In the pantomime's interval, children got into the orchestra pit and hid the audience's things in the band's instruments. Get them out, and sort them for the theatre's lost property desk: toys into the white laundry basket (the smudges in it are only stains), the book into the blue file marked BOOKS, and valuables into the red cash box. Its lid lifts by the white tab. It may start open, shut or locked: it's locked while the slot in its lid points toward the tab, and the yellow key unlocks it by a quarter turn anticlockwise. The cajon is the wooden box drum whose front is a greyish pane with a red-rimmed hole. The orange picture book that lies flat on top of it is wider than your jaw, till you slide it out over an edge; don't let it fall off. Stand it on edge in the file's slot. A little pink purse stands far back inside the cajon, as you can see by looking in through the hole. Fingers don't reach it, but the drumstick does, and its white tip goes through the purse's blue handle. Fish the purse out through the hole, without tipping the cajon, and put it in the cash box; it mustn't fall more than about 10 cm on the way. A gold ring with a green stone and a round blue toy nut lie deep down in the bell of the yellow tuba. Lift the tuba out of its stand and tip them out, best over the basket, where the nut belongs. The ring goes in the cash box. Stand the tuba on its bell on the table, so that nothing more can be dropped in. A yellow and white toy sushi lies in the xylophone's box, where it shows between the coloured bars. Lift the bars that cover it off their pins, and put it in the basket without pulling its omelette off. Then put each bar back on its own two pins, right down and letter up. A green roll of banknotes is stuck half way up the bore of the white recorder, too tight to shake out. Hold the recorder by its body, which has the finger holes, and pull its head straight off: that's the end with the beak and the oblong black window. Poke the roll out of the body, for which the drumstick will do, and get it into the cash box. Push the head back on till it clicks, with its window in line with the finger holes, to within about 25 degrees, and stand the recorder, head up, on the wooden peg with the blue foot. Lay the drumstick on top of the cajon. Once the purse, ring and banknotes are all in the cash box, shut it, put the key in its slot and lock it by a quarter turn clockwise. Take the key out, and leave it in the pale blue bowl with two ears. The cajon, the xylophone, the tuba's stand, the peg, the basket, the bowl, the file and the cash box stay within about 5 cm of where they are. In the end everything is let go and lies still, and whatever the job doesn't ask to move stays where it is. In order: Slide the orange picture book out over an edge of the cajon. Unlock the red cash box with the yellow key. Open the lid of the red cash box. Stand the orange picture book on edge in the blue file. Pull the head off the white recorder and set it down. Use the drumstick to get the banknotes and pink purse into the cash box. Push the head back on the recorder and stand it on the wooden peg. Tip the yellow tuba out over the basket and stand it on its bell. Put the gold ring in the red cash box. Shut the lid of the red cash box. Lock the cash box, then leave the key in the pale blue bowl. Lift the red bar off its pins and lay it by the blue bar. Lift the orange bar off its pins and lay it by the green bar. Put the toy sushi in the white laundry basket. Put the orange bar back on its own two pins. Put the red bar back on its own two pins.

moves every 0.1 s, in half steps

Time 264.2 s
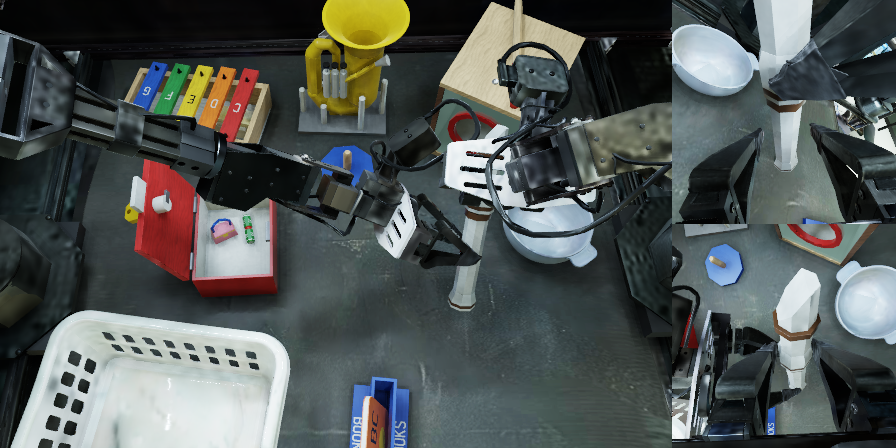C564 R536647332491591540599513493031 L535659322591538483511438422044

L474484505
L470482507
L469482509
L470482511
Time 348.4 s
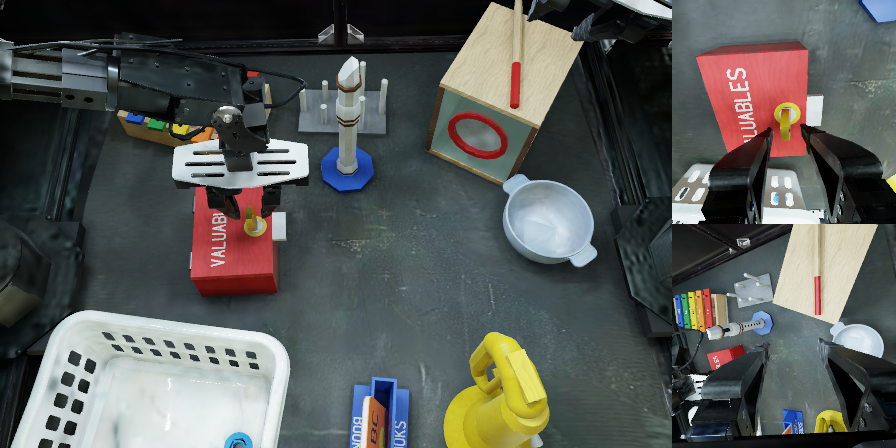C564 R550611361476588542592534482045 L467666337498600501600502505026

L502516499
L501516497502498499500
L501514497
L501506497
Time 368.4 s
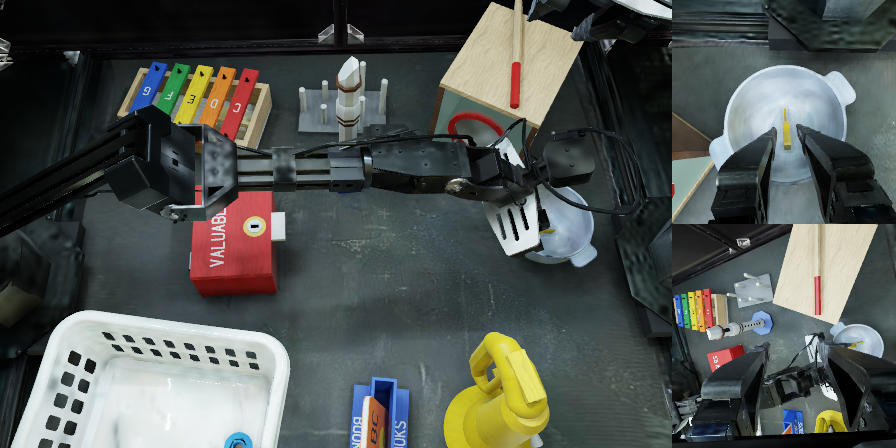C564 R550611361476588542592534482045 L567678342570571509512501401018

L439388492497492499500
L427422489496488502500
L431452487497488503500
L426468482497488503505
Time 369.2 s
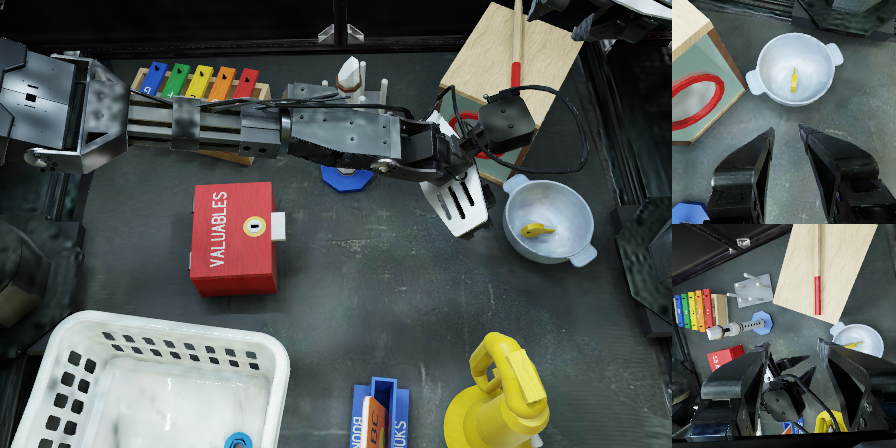C564 R550611361476588542592534482045 L542661341565574517529498404022

L425488479497490503500
L414486479496486506500
L436490478498492505500
L435492481498492505505
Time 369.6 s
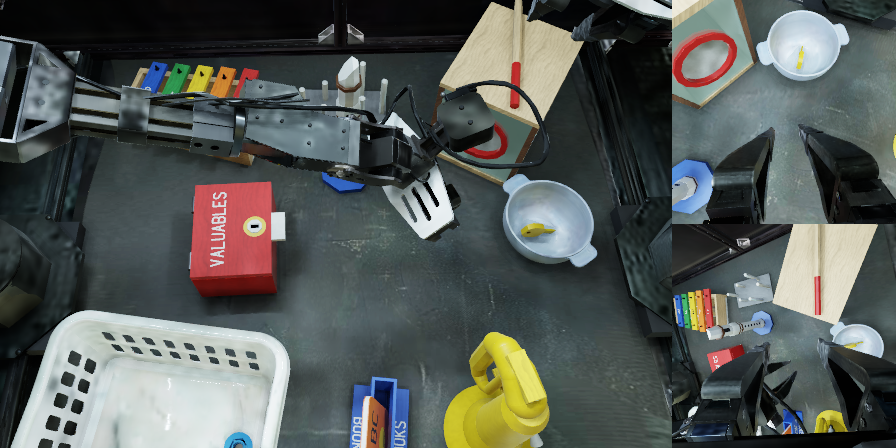C564 R550611361476588542592534482045 L530659340561576521537496407023

L422496482496490506505
L411494483496486506500
L434498484498492505500
L433502486499492507500
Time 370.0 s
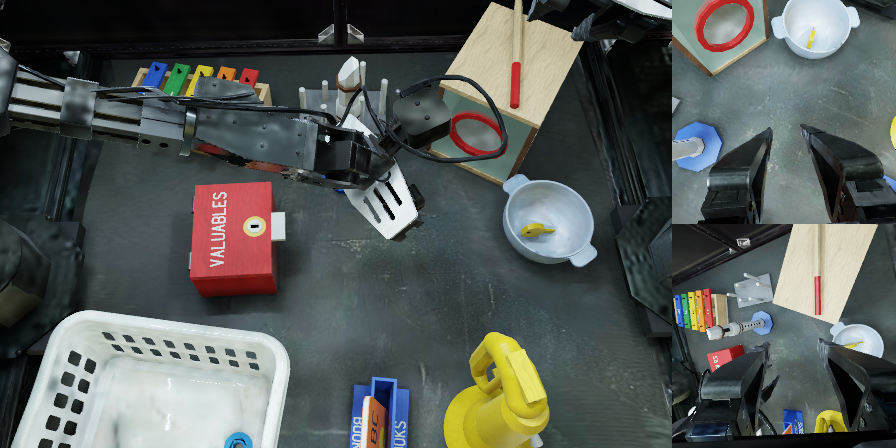C564 R550611361476588542592534482045 L518657339558578524544494411026

L423502490497488508500
L415502492496484511500
L413502497494482511500
L410504501494482511500
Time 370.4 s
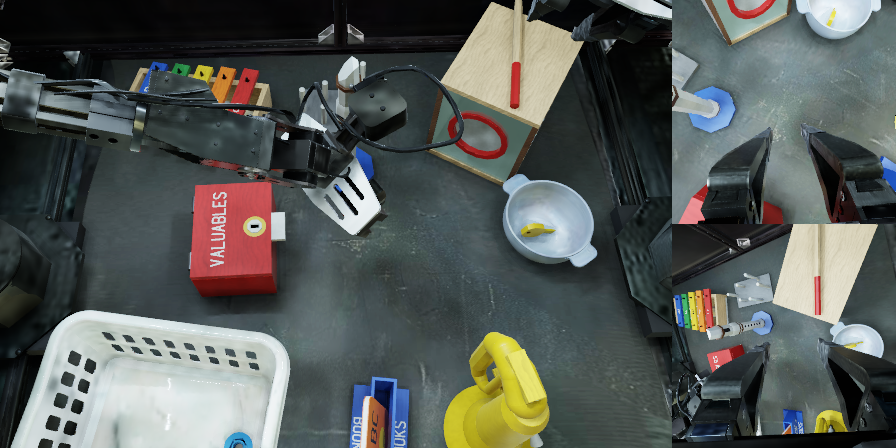C564 R550611361476588542592534482045 L505655339552581527554492416026

L408506504494480511500
L435510503498486510500
L437510511496484511500
L425514518495480513500
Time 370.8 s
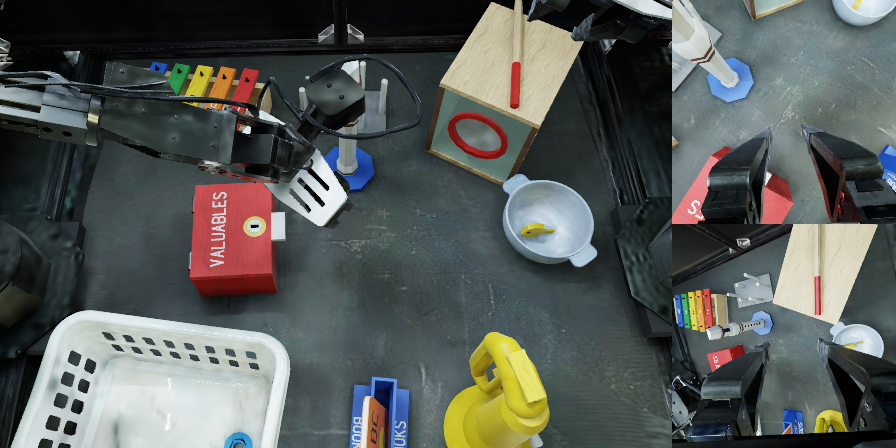C564 R550611361476588542592534482045 L494654340546584529563492423026

L417512524493476514500
L416512537491472515500
L416516546491470515500
L424518545491472515500
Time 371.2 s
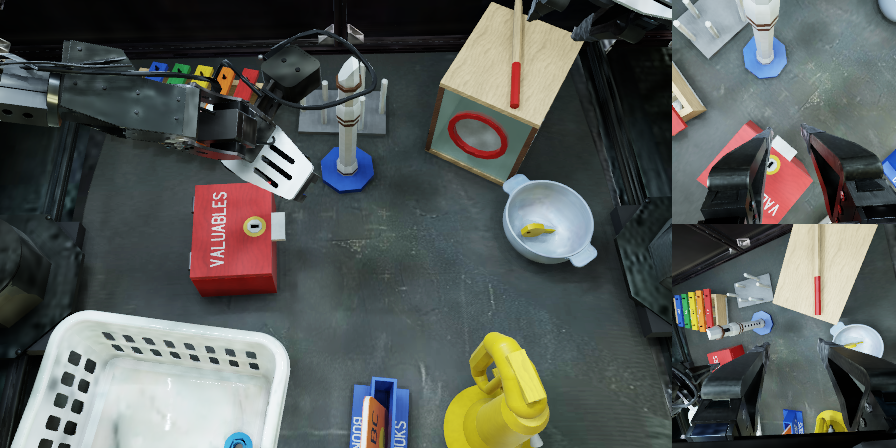C564 R550611361476588542592534482045 L481653347537587531575492435026

L431520551491472515500
L435524555489472516500
L438524558491474515500
L445524564491476515500
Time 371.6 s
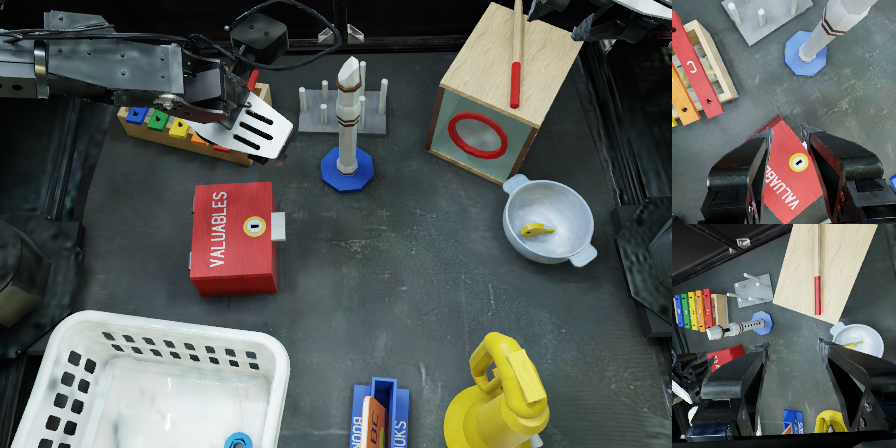C564 R550611361476588542592534482045 L472654357527591532585493449026

L449526567491478515500
L454526573490476513500
L471522548493484510500
L478520549493486510500
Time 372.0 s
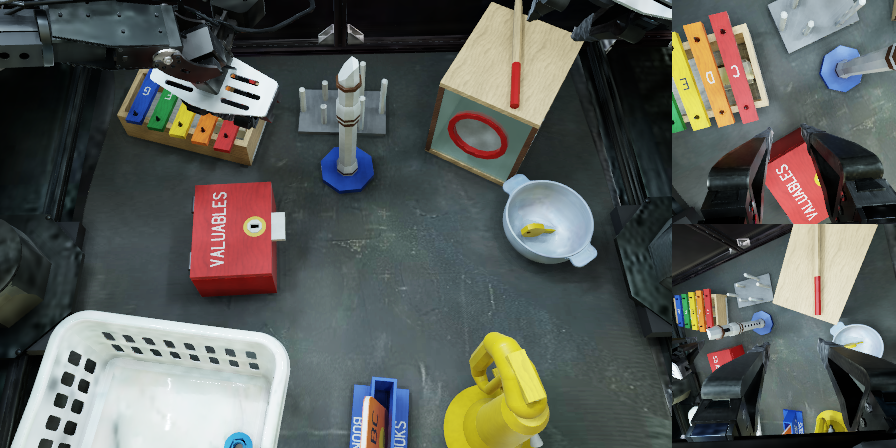C564 R550611361476588542592534482045 L465655367520593531591494460026

L480524557494486511500
L474526575492480512500
L476522559494484511500
L480524553493486510500
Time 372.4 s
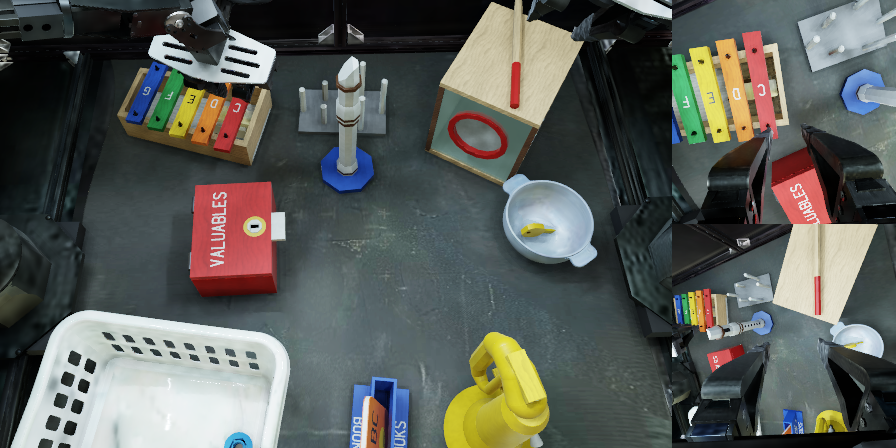C564 R550611361476588542592534482045 L461657379513595530595497470026

L483528549493488510500
L479530551493488510500
L479526547495488509500
L487520525496492506500
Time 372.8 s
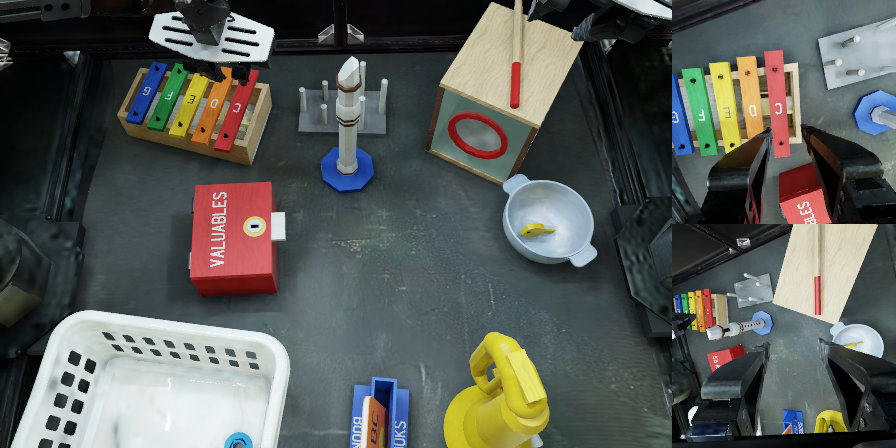C564 R550611361476588542592534482045 L459659387508596528597499477026

L494528511496496506500
L497534503496500506500
L495538504496500506500
L495536502
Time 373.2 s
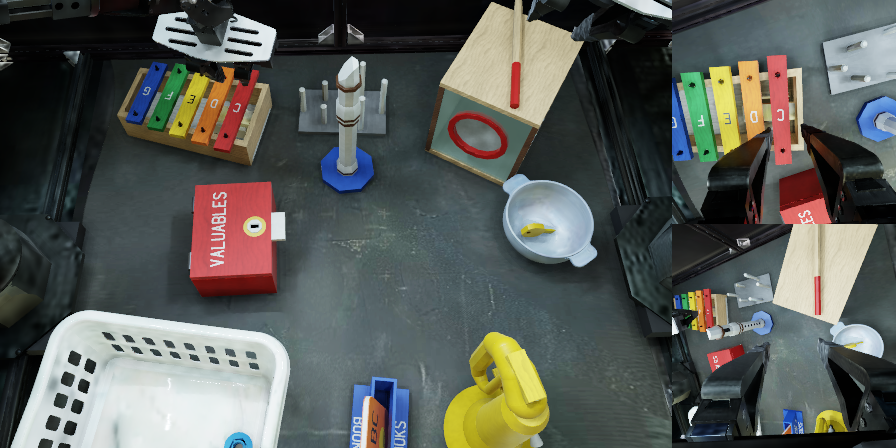C564 R550611361476588542592534482045 L459662389507596528597499478026

L494534501
L491536500
L488538499496498506500
L488536497496498506500
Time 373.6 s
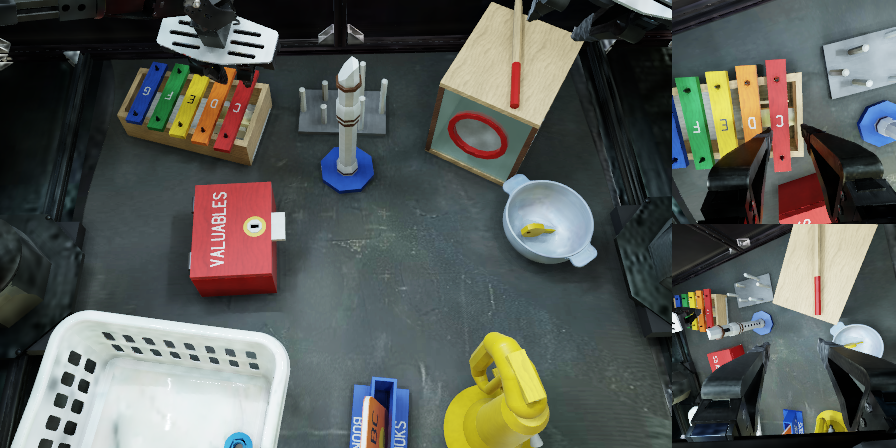C564 R550611361476588542592534482045 L460664390508596528598498478026

L487530495497500508500
L486526493497500508500
L488524492497500508500
L488524492496498506500
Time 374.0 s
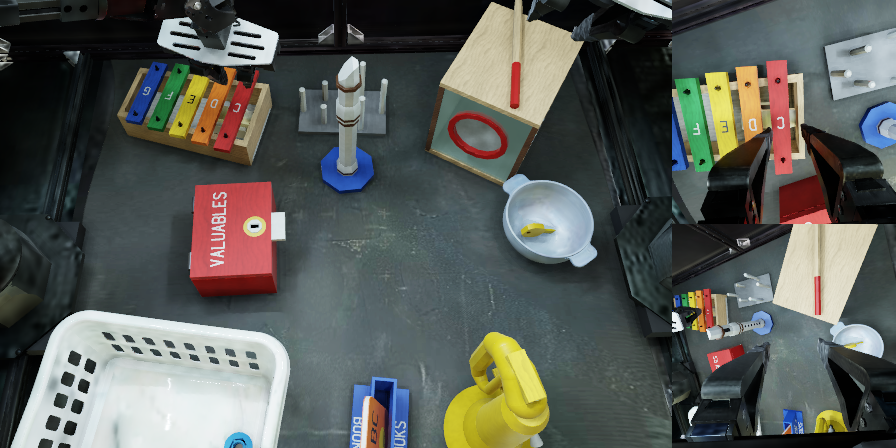C564 R550611361476588542592534482045 L459665390507596528598499478026

L488524492496498506500
L492518492
L496510495
L497506497
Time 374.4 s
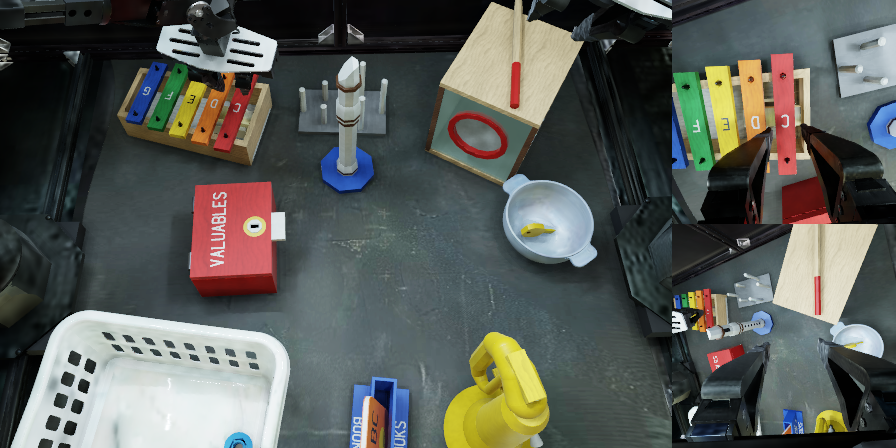C564 R550611361476588542592534482045 L458667389505596527598501479026

hold
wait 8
L501504502
L500508500
L499518498
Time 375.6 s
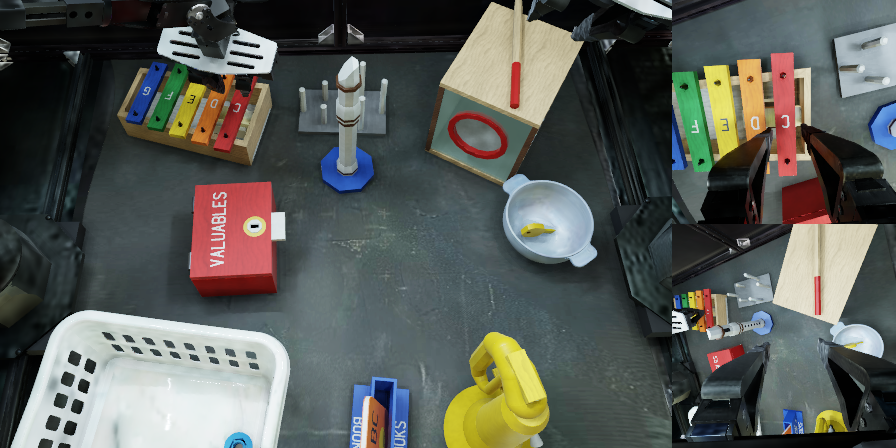C564 R550611361476588542592534482045 L458668389505596527598501479026

L499522498
L500520500
L500518500
L497520499
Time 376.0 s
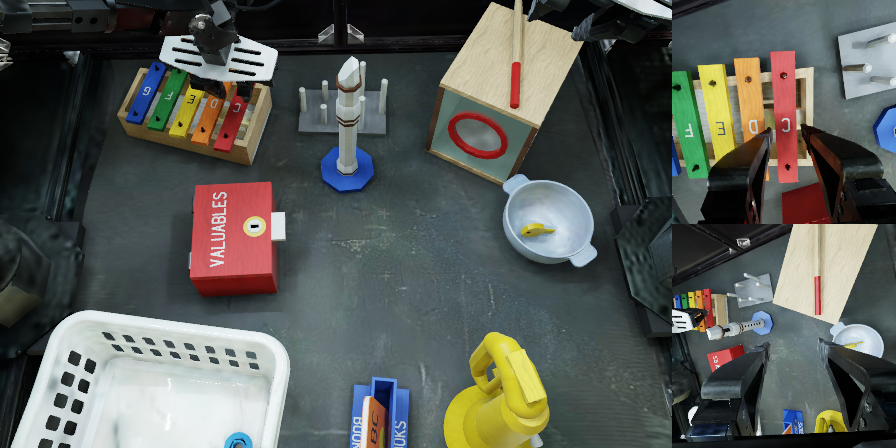C564 R550611361476588542592534482045 L458672389505596527598501479026

L497518499
L498514501
L500510500
L500504500
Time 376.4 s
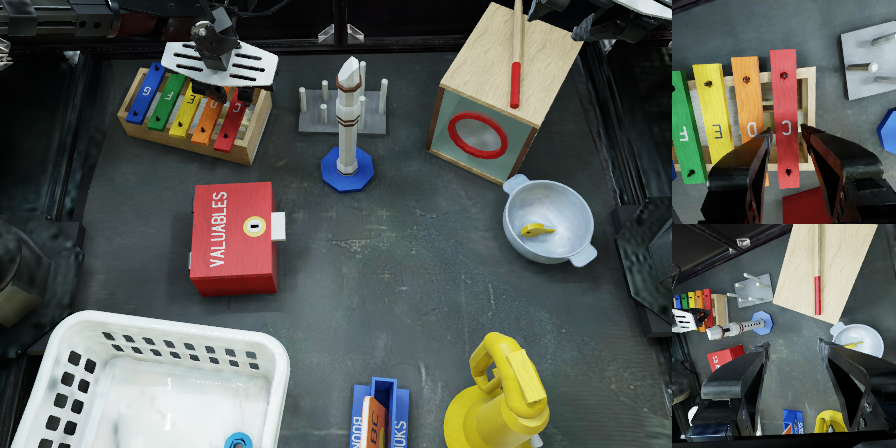C564 R550611361476588542592534482045 L458674389505596527598501479026

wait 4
L500502500
hold
L499506498
L499510498
L500510500
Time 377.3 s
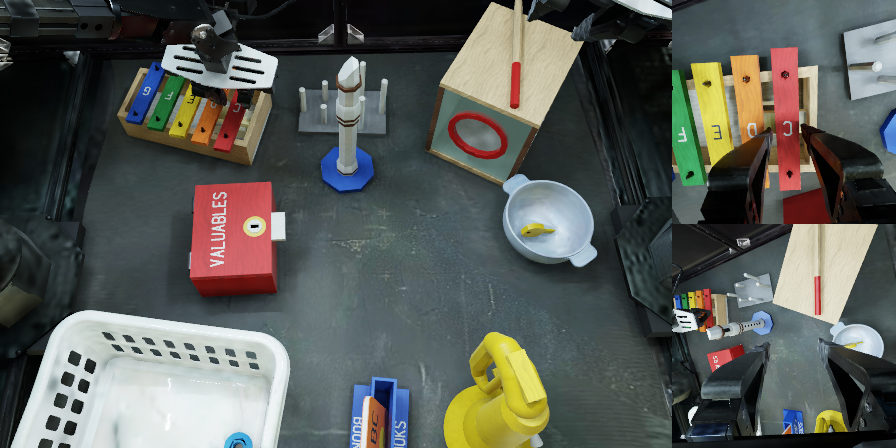C564 R550611361476588542592534482045 L458675389505596527598501479026

L500510500
L500512500
L500512500
L500508500
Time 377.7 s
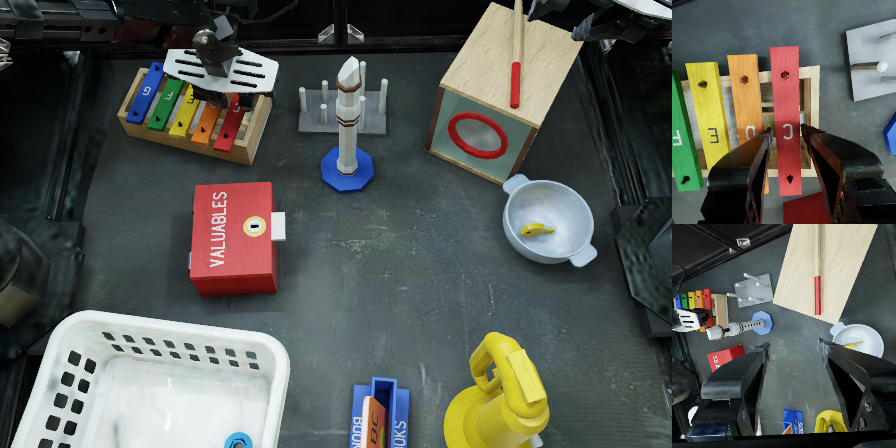C564 R550611361476588542592534482045 L458677389505596527598501479026

L500504500
hold
hold
hold
L498500501500502500473
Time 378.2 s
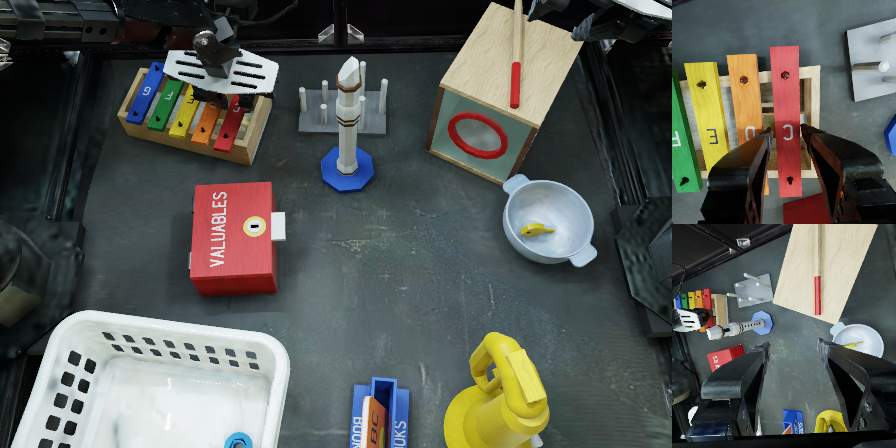C564 R550611361476588542592534482045 L458677389505596527598501479025

L500500500500502500473
L500500500500500500477
L500500500500502500477
L500500500500500500477
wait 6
L504482505501500497490
L510466509505500496490
L512456508505500496490
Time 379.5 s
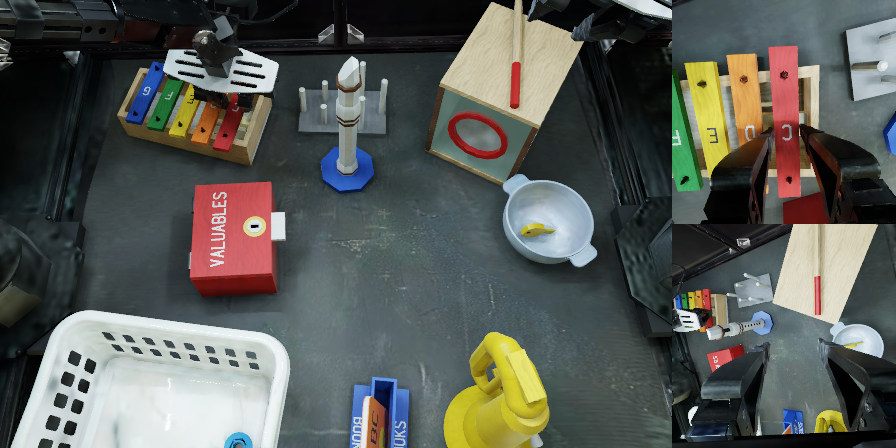C564 R550611361476588542592534482045 L458676389505596527598501479024

L510448509505502496490
L501448506503502497490
L491448504501500497490
L465462511
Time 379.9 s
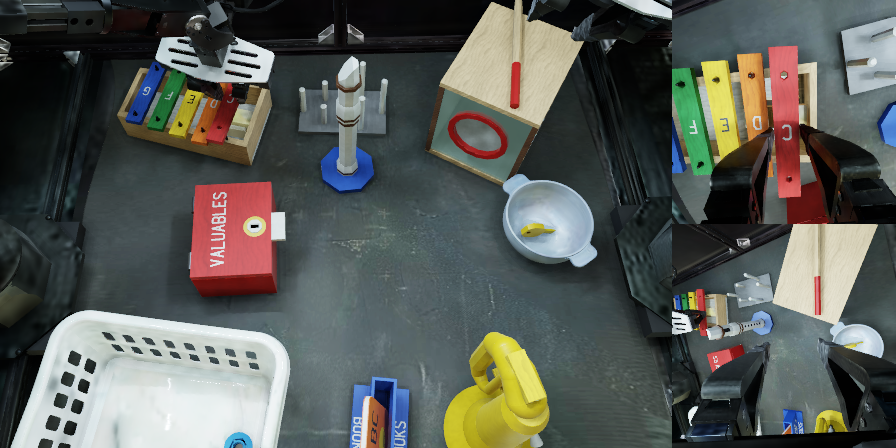C564 R550611361476588542592534482045 L456670388505596526597502477024

L443478519501498497490
L449488518
L444492516
L437492515
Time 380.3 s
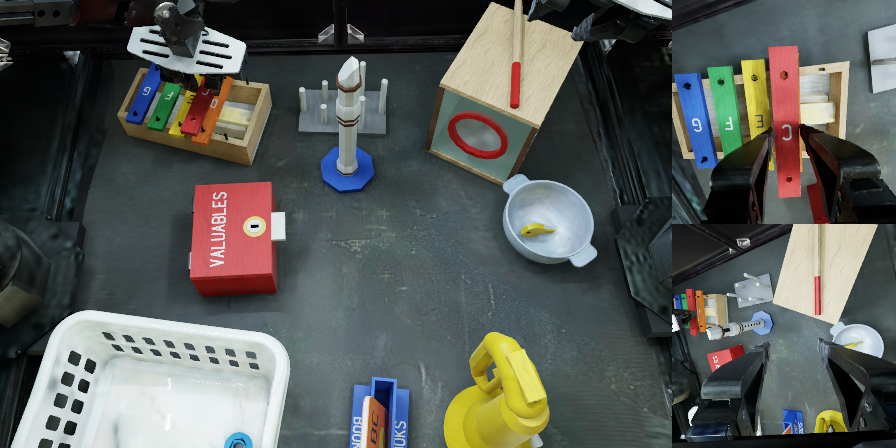C564 R550611361476588542592534482045 L446669391504596526597502477024

L451492513
L445492518
L440492518
L452492515
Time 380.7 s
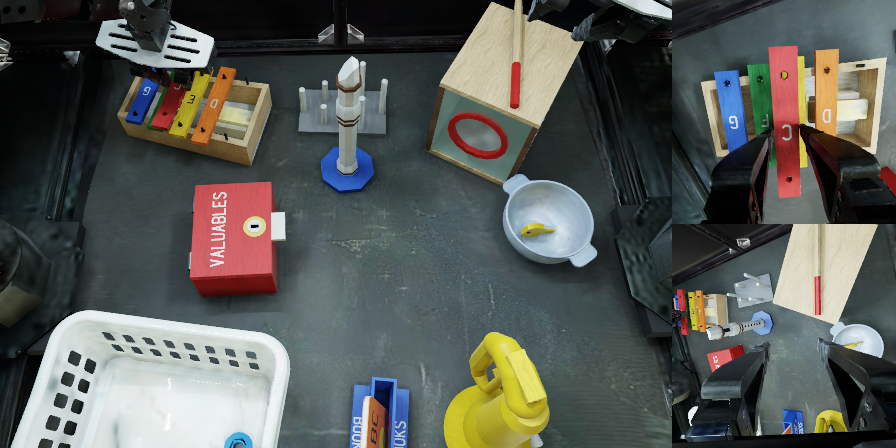C564 R550611361476588542592534482045 L436669393505596526597502478024

L453492517
L456494513
L456492513
L464494512
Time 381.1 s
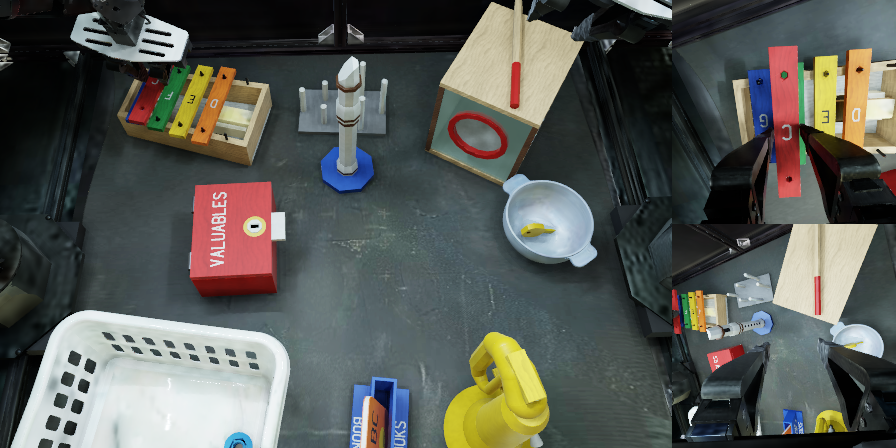C564 R550611361476588542592534482045 L428669395505596526597501478024

L484504507
L495512504
L501516502
L499520503
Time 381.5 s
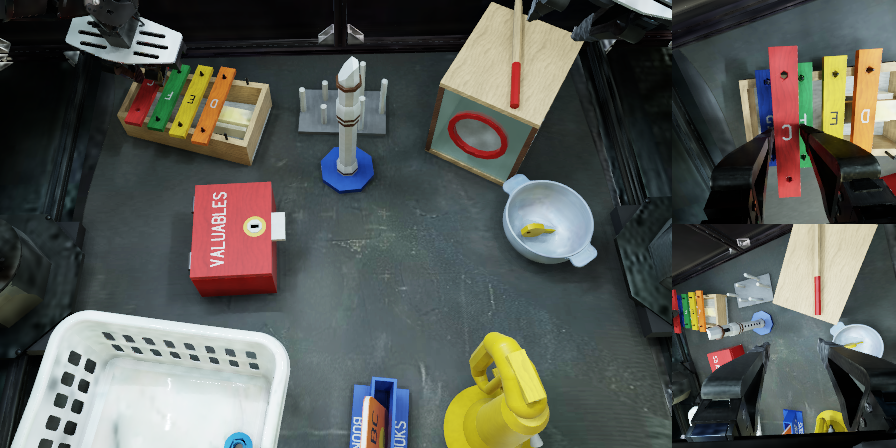C564 R550611361476588542592534482045 L427670396506596527597501478024

L499516503
L499514503
L499516503
L499518503
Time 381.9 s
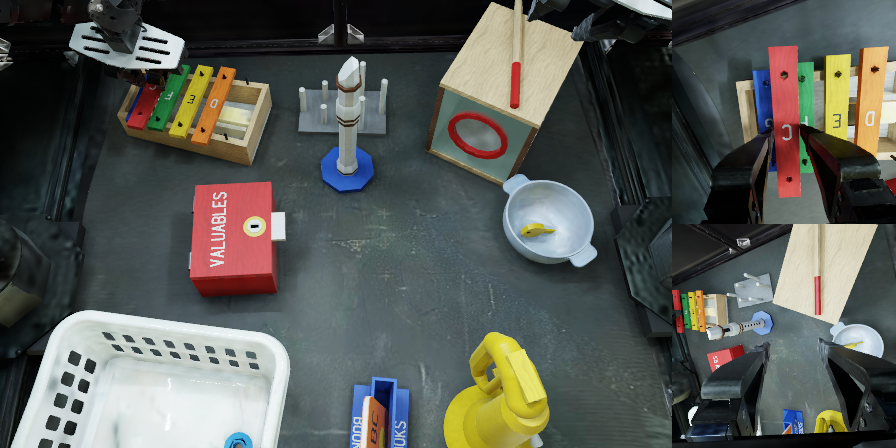C564 R550611361476588542592534482045 L427673396506596527597501477024

L499512503
L499508503
L499504503
L499504503
